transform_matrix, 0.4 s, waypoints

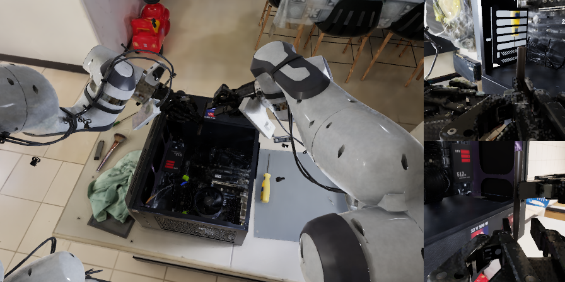R 580 31 285, 0 79 -62, 0 62 79, 30. L 541 70 267, 0 -79 -62, 0 62 -79, 8. Camera 56 -62 966, 51 10 -85, 19 -98 0
right matrix: -1.000 -0.003 -0.001 0.580 -0.003 0.619 0.786 0.031 -0.002 0.786 -0.619 0.285; gripper: 0.030
left matrix: -1.000 0.003 -0.002 0.541 0.004 0.615 -0.789 0.070 0.000 -0.789 -0.615 0.267; gripper: 0.008

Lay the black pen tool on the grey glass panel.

right matrix: -1.000 -0.002 -0.004 0.580 -0.004 0.618 0.786 0.058 0.001 0.786 -0.618 0.265
left matrix: -1.000 0.003 -0.001 0.541 0.003 0.615 -0.789 0.070 -0.001 -0.789 -0.615 0.268; gripper: 0.000
